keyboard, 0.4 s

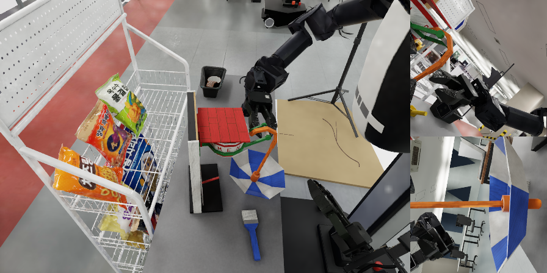R 186 580 573, 5 17 -98, 98 19 8, 30. L 270 553 369, -38 -14 91, 63 68 37, 31. Camera 763, -1 71 70, 100 1 0

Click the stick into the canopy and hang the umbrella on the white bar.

R> a1 r2 w12
